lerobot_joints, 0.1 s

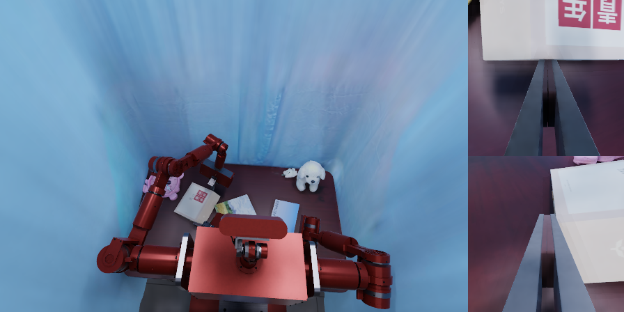R joints -63 109 7 -78 -2 44 33, 239 233 32, 35 80 -49, 91 -42 -3, 0. L joints -14 104 66 -44 27 -78 -9, 429 176 39, -19 19 -96, 39 91 11, 0. Camera -140 38 1222, 55 3 -83, 7 -100 1
{"right_j1.pos": -63.0, "right_j2.pos": 109.1, "right_j3.pos": 6.8, "right_j4.pos": -77.8, "right_j5.pos": -2.2, "right_j6.pos": 43.7, "right_j7.pos": 32.9, "right_grip.pos": 0, "left_j1.pos": -14.5, "left_j2.pos": 104.2, "left_j3.pos": 65.7, "left_j4.pos": -43.9, "left_j5.pos": 26.9, "left_j6.pos": -78.2, "left_j7.pos": -9.2, "left_grip.pos": 0}

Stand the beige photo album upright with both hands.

{"right_j1.pos": -61.9, "right_j2.pos": 109.2, "right_j3.pos": 6.9, "right_j4.pos": -77.5, "right_j5.pos": -0.6, "right_j6.pos": 44.4, "right_j7.pos": 32.1, "right_grip.pos": 0, "left_j1.pos": -18.1, "left_j2.pos": 103.3, "left_j3.pos": 64.9, "left_j4.pos": -49.4, "left_j5.pos": 27.1, "left_j6.pos": -75.6, "left_j7.pos": -15.1, "left_grip.pos": 0}
